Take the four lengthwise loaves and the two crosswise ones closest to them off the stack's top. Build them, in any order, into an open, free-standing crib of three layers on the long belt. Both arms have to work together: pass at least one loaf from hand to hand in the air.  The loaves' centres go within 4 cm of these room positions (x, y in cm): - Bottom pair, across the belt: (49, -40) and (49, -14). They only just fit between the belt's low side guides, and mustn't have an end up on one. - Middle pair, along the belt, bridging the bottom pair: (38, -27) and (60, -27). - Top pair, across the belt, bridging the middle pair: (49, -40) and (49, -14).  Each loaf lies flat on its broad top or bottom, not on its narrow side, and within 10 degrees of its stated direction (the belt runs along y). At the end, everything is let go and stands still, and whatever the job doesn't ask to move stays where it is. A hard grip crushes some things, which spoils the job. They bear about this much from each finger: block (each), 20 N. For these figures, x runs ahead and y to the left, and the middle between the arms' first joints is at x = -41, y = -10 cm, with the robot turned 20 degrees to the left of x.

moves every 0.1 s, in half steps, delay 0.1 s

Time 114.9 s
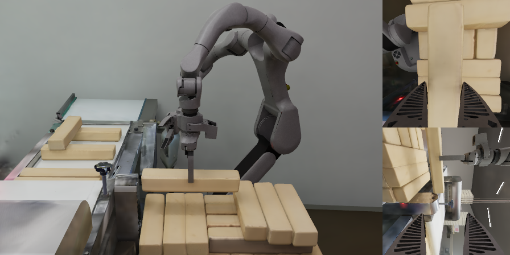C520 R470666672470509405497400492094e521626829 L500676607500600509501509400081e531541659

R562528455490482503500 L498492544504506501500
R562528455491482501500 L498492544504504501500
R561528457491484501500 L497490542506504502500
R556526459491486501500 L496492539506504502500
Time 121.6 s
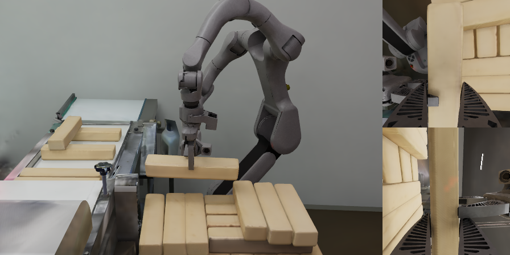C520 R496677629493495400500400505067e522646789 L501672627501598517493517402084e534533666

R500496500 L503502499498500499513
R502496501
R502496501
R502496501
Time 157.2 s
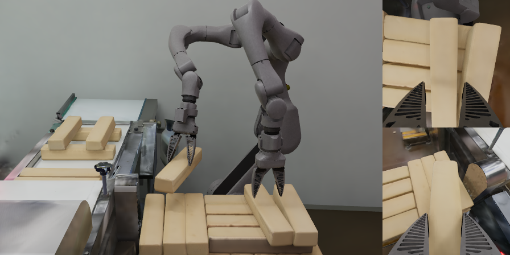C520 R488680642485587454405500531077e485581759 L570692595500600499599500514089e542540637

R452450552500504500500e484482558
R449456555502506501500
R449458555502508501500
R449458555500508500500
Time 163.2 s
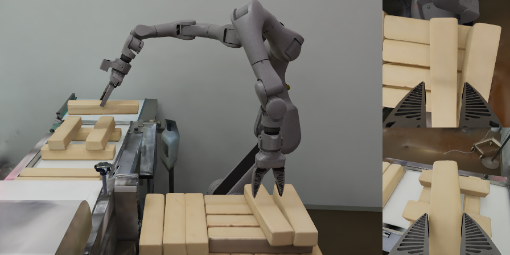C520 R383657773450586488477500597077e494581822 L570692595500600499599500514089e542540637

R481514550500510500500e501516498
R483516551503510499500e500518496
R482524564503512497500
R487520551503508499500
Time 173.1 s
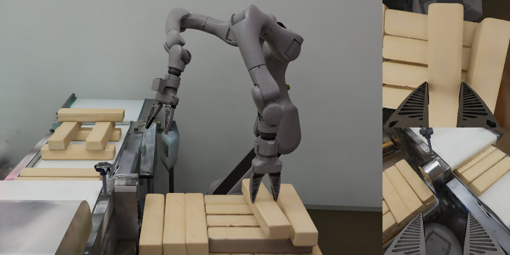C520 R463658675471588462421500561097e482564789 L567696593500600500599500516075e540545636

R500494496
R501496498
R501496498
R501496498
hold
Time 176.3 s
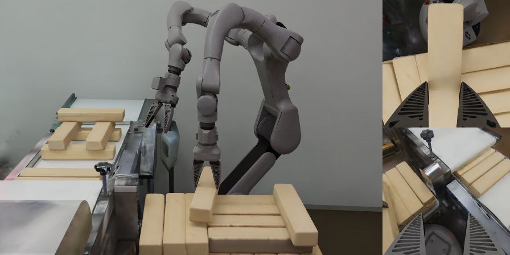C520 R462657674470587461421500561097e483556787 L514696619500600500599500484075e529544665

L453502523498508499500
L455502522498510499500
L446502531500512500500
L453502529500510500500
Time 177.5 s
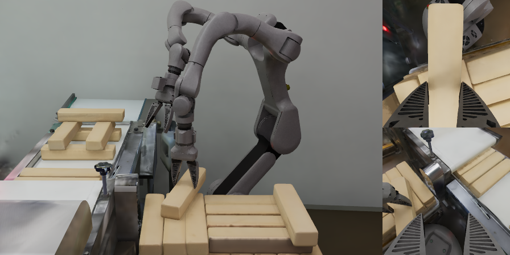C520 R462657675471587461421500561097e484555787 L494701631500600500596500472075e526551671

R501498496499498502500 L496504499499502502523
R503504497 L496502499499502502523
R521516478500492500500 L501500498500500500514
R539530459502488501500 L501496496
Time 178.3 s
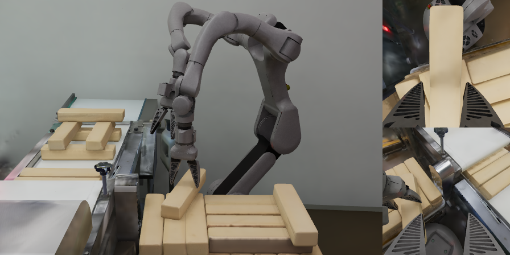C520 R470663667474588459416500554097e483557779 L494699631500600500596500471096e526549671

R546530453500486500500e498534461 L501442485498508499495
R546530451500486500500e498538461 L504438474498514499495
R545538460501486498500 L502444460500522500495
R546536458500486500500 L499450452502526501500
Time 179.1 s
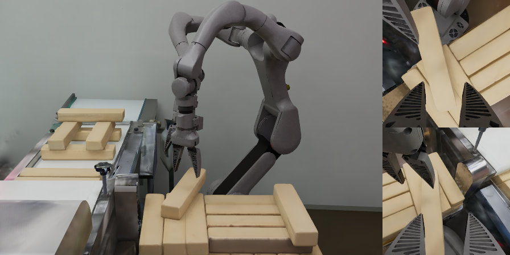C520 R487674650481587455408500539097e484567763 L496680617501600499585499447090e530541665

R545528461500488500500 L503468441502530501500
R538524467500490500500e510532468 L503470441502528501500e504512467
R525514480500492500500e508524479 L504470444502528501500e502512473
R514512492 L507472447502530501500
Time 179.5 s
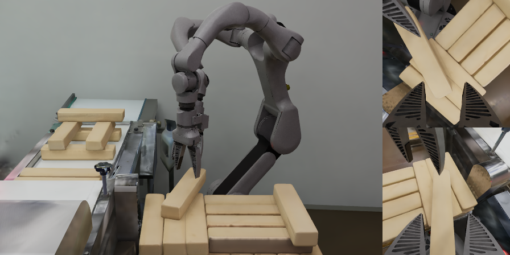C520 R495678641485587453405500531097e486572756 L497673604500600499571500430090e532541657

R503506497 L504484467502516501500
L499486474502512501500
L503484469500518500500
L503484469502516501500e498510493
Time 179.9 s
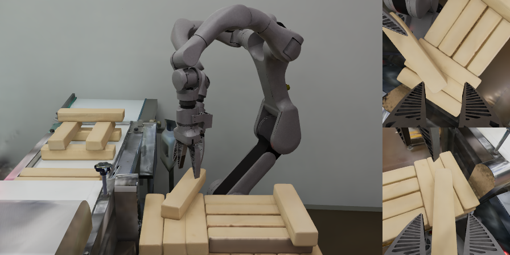C520 R496680640485587453405500530097e486573755 L499668595500600499557499418090e533542652

L500488478501510503500e494512500
L500492483500510500500
L500492483500510500500
L501494485500508500500
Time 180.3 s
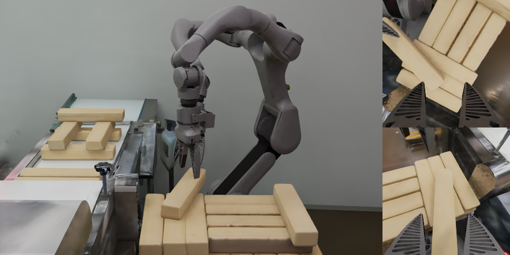C520 R497680640486587453404500530097e487573754 L499666590500600500550500414090e533543651

L502496490500506500500
L497496490500506500500
L497496490e494508504
L499498491500504500500e494508504
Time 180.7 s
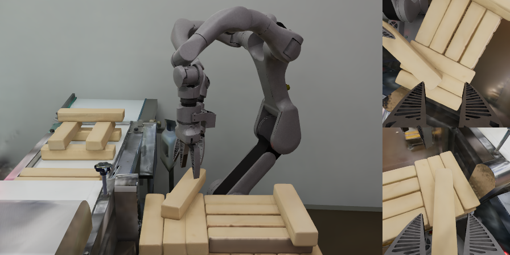C520 R497680640486587453404500530097e487573754 L500664588500600500547500412090e533544649

L498498493
L499496491499506502500
L498498493
hold
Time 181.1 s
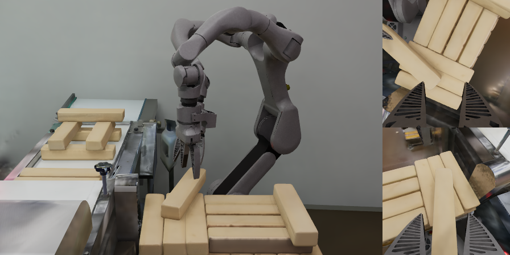C520 R497680640486587453404500530097e487573754 L500664586500600500544500410090e533545650

hold
hold
R500510494
R498520489
R500544478
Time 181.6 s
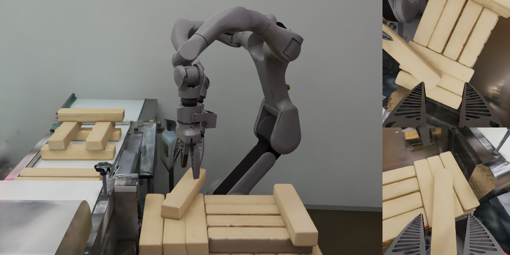C520 R496681639485587453404500530097e487574753 L500664586500600500544500410090e533544649

R499560470
R501562468501498498500
R502562467
R500566466e527568469
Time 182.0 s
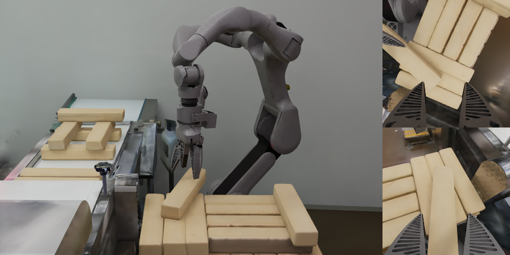C520 R494691634485587453404499529097e490582748 L500664586500600500544500410090e533544649

R503554475e523560479
R510536485
R507522488
R505514491501500498495
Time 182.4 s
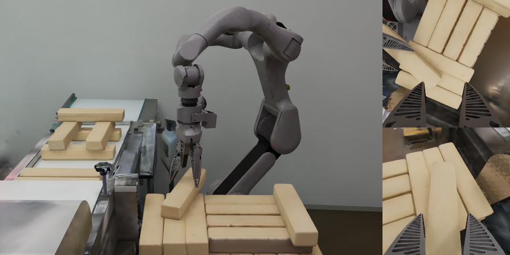C520 R493700629486587453404500529097e494590744 L500664586500600500544500410090e533544649

R505512498501500498495
R504506500500500500492
R504504501500500500492
R503502499500500500492
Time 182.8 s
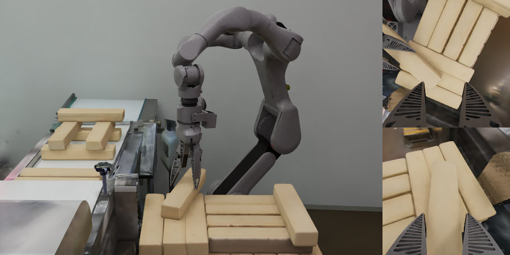C520 R494701628486587454404500528088e495591743 L500664586500600500544500410090e533544649

R503502499500500500492
R502502501500500500492
R500502500500500500492
R500502500500500500492
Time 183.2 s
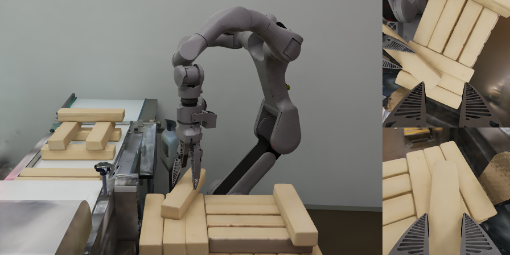C520 R494701628486587454404500528077e495592743 L500664586500600500544500410090e533544649

R500500500500500500495
R500500500500500500492
R500500500500500500495
R500500500500500500495
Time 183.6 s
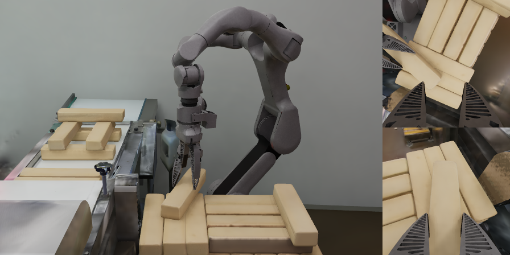C520 R494702628486587454404500528076e495592743 L500664586500600500544500410090e533544649

R500500500500500500506
R500494500
R500488500
R500476504e492498510
R500464506e488494515
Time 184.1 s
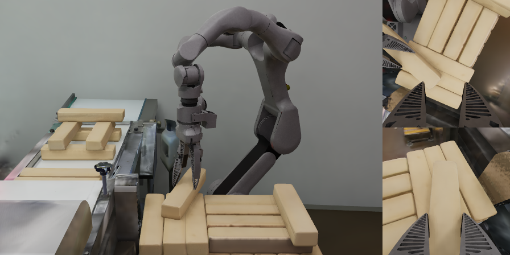C520 R494701629486588454404500528075e494591744 L500664586500600500544500410090e533544649

R500462511
R503460514
R502456511
R502458511
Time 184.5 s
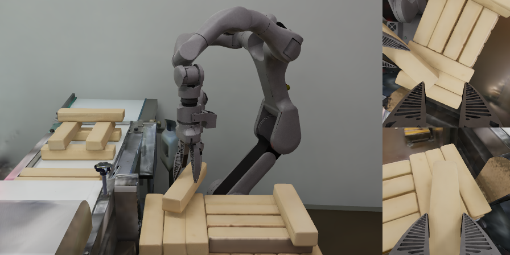C520 R495695632486588454404500528075e492589747 L500664586500600500544500410090e533544649

R500466506
R497476501
R499484497
R500488496
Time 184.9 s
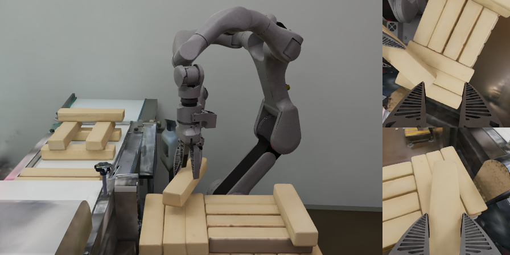C520 R495691634486588454404499528075e490586749 L500664586500600500544500410090e533544649

R500488494
R500490494
R500490494
R499494497
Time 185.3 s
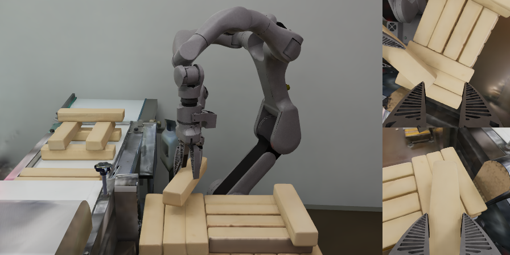C520 R495690633486588454404500528075e490586749 L500664586500600500544500410090e533544649

R499496497
hold
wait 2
R496494505
R492488510
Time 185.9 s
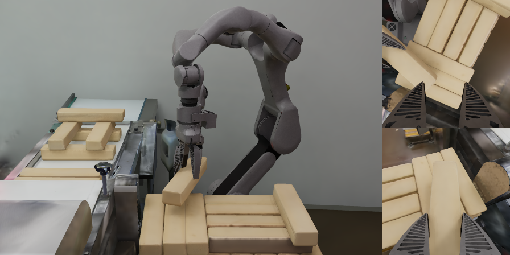C520 R495689633486587454404500528075e490585749 L500664586500600500544500410090e533544649

R484478520500502500500
R477472527
R464460538500504500500
R458452544500506500500
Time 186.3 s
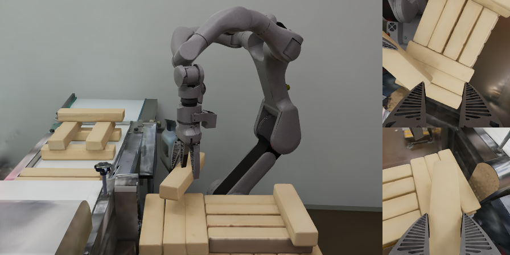C520 R492685638486588454404500529075e487582754 L500664586500600500544500410090e533544649

R454448549499506502500
R453448551500506500500e480478559
R451448550500506500500e484480558
R450454554500506500500
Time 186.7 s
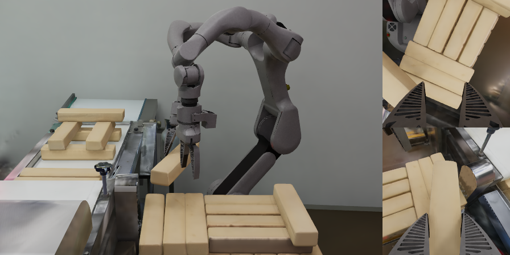C520 R484674647484588454405500533075e483576764 L500664586500600500544500410090e533544649

R450456552500508500500
R447456548500508500500
R447460548500508500500
R448464547498510499500
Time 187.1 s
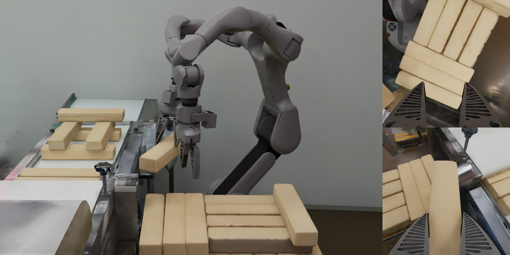C520 R474666657482588456407500538075e482571774 L500664586500600500544500410090e533544649

R467476530498506499500e498500533
R464482531500508500500e499504532
R455484540500510500500
R464488533500508500500
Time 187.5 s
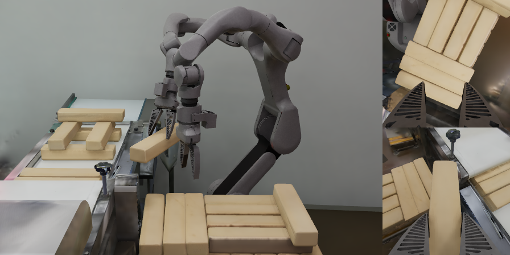C520 R465660664479587456410500543075e481569781 L500664586500600500544500410090e533544649

R463484531500508500500
R455484539500510500500
R460488532500508500500
R459494534501510498500
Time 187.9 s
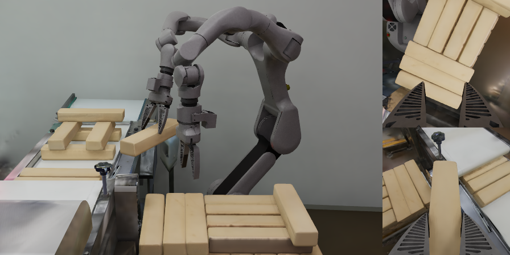C520 R457657670476587457412499548075e481568787 L500664586500600500544500410090e533544649

R450494541501514498500
R459496534500510500500
R457496535500510500500e501514520
R446498541502514501500e501516520
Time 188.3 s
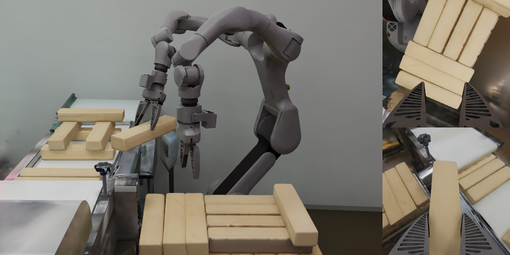C520 R449655677474587459416500554075e482567791 L500664586500600500544500410090e533544649

R455504534502512501500
R460504532501512498500
R450500536499514497500
R458500531500512500500
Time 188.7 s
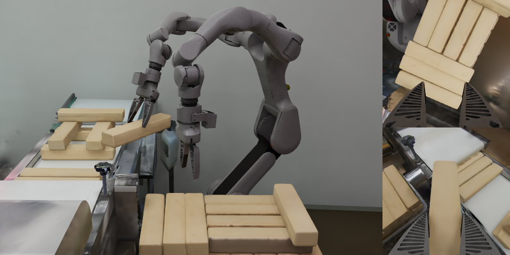C520 R439654683470587462421500562075e482569794 L500664586500600500544500410090e533544649

R460502532500512500500
R448502540500514500500
R456502532500512500500
R457502533500512500500
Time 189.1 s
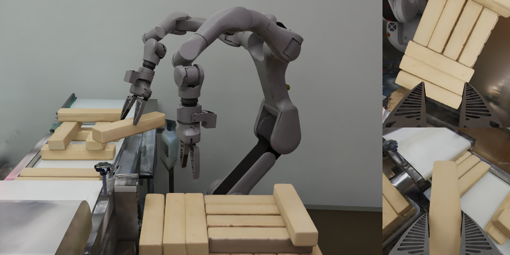C520 R430653690467587464427500568075e483570796 L500664586500600500544500410090e533544649

R448502542501516498500
R459504536503512499500e500516504
R459504536502512501500e500518504
R452512542500516500500
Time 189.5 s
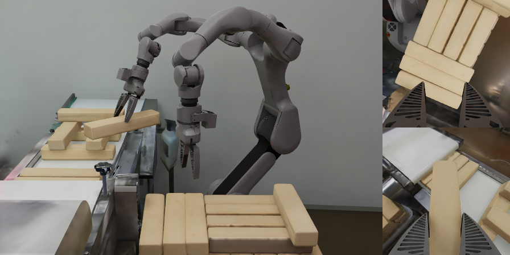C520 R421652696464587467433500574075e483571797 L500664586500600500544500410090e533544649

R458510537500514500500
R459508536500514500500
R449510543500518500500
R460510536500516500500
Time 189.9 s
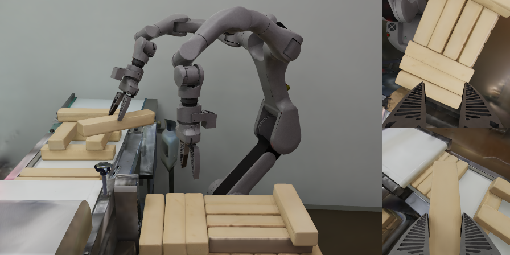C520 R412653703460587471441500581075e483572799 L500664586500600500544500410090e533544649

R460512536500516500500
R451514544500518500500
R460512538502516501500
R462514537500516500500
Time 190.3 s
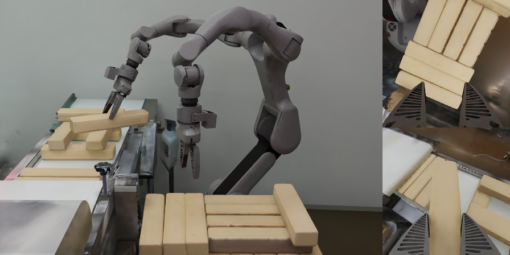C520 R403654710457587475451500587075e483573799 L500664586500600500544500410090e533544649

R454516542500520500500
R464516538500516500500
R465516536500516500500
R455518545500520500500
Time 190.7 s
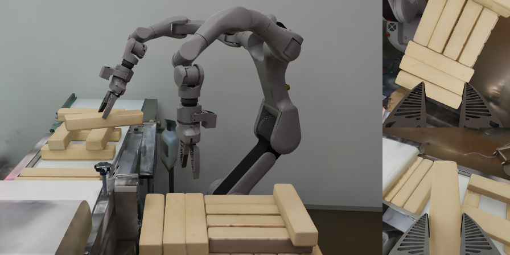C520 R396655717454586480461500592075e483575799 L500664586500600500544500410090e533544649

R464516540502516501500
R467518537502516501500
R456520543500522500500
R464518538500518500500
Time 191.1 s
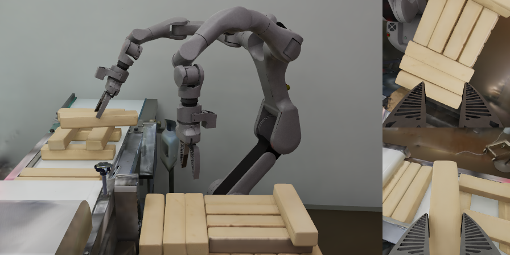C520 R387657725451586486473500596075e483576797 L500664586500600500544500410089e533544649

R467518537500516500500
R457520546500520500500
R464516538502518501500
R466520534502516501500
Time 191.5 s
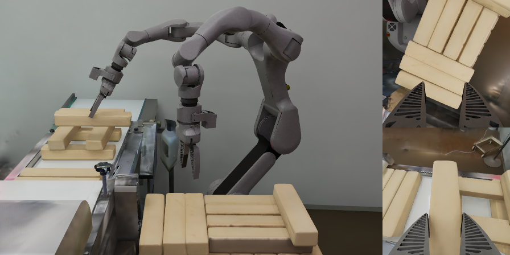C520 R379659733449586492486500599075e482578794 L500664586500600500544500410089e533544649

R455526539501518503500
R464522531501514503500
R469526518500508504500
R463532514500506506500
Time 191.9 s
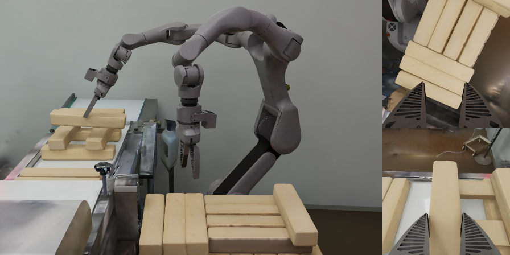C520 R372661739447585498496500600075e482581790 L500664586500600500544500410089e533544649

R463536514502504507500
R471534504501502509500
R485524501
R489522502
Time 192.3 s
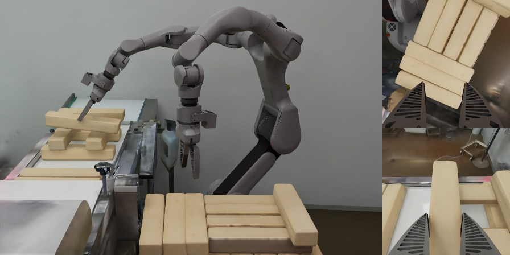C520 R365666740443582499499501600075e482585786 L500664586500600500544500410089e533544649

R483522504502500505500
R488522504
R496522500
R495520502
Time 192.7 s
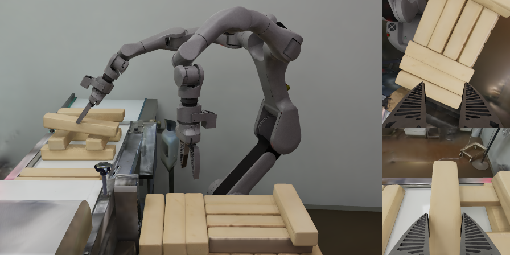C520 R363669740441581499499500600075e482587785 L500664586500600500544500410089e533544649

R497520503
R497518503
R497516501
R499514504e502506507
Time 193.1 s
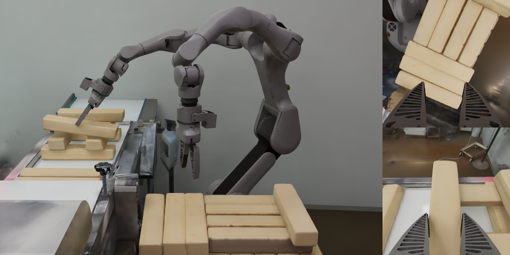C520 R362672740441581499499501600075e482589783 L500664586500600500544500410089e533544649

R501516503e501506509
R499510502
R498506499
R499506502
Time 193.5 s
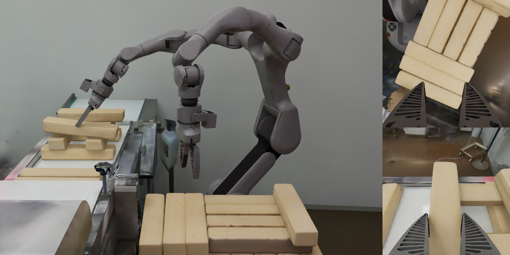C520 R362673740441581499499500600075e482589783 L500664586500600500544500410089e533544649

R499506502499500502524e501504509
R499506502499500502524
R502508505502500501514
R501504503
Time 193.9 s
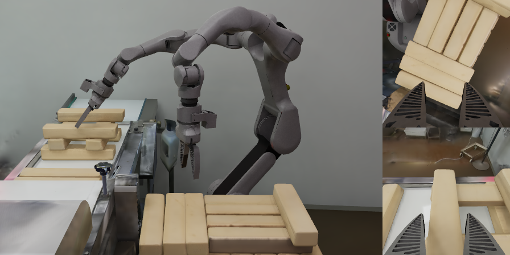C520 R362673740441580499499501600097e482590784 L500664586500600500544500410089e533544649

hold
hold
hold
hold
hold
